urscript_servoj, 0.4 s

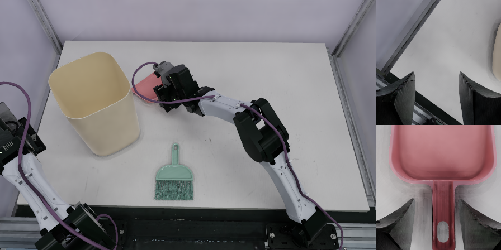R joints 41 140 105 -2 -4 -2, 474 113 33, 57 57 -59, 71 -70 0, 54. L joints 46 55 48 -40 6 5, 192 482 177, 55 42 -72, 61 -79 1, 55. Camera -173 12 956, 50 2 -87, 2 -100 -1
servoj([0.7104, 2.4487, 1.8391, -0.0309, -0.0704, -0.0400]) # right
rq_move(111) # right
servoj([0.8012, 0.9661, 0.8453, -0.6982, 0.1070, 0.0917]) # left
rq_move(109) # left

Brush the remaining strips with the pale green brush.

servoj([0.7178, 2.3633, 1.9608, -0.2983, -0.0694, 0.0103]) # right
rq_move(110) # right
